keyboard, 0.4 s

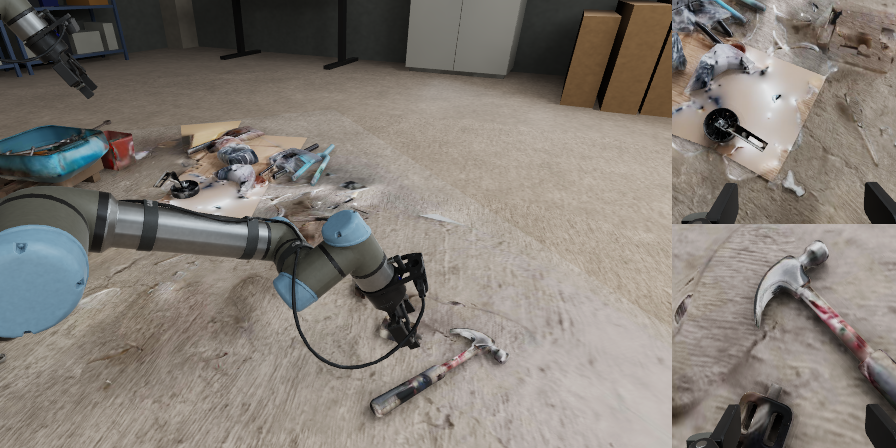R 164 624 631, 51 86 8, -4 12 -99, 88. L -665 252 1144, 46 87 20, 38 2 -93, 87. Camera 688, 0 50 86, 100 0 0

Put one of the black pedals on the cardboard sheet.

R> a22 r22 w35 k4 e14 j3
